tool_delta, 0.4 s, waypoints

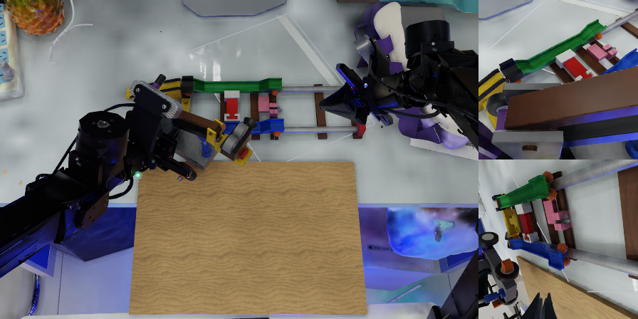R 152 760 408, -74 65 18, 62 76 -17, 0. L -104 751 361, 46 54 70, 83 1 -56, 22. Camera 855, 1 93 37, 100 -1 0

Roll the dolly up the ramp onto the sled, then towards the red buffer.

R496501510 L506449489518505488478
